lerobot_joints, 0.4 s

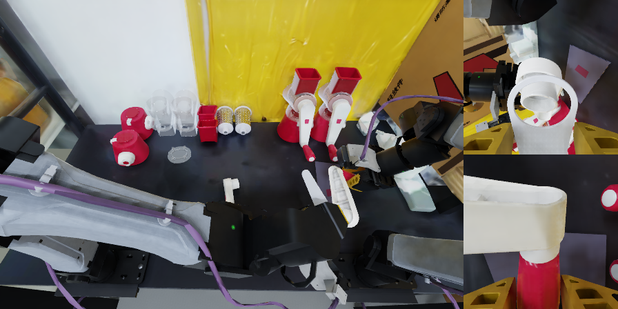R joints -17 70 46 -65 -29 -105, 200 -289 100, 16 45 -88, 99 -6 15, 26. L joints -91 98 60 8 -26 92, 62 -173 165, 42 -79 -44, 4 50 -86, 36. Camera -82 9 553, 61 1 -79, 1 -100 0
{"right_j1.pos": -17.1, "right_j2.pos": 70.1, "right_j3.pos": 46.4, "right_j4.pos": -64.7, "right_j5.pos": -28.6, "right_j6.pos": -105.4, "right_grip.pos": 28, "left_j1.pos": -91.2, "left_j2.pos": 97.9, "left_j3.pos": 60.4, "left_j4.pos": 7.9, "left_j5.pos": -26.0, "left_j6.pos": 91.6, "left_grip.pos": 39}

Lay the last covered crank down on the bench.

{"right_j1.pos": -17.1, "right_j2.pos": 70.1, "right_j3.pos": 46.5, "right_j4.pos": -64.7, "right_j5.pos": -28.6, "right_j6.pos": -105.1, "right_grip.pos": 0, "left_j1.pos": -90.0, "left_j2.pos": 100.7, "left_j3.pos": 63.0, "left_j4.pos": 8.2, "left_j5.pos": -25.9, "left_j6.pos": 91.6, "left_grip.pos": 31}
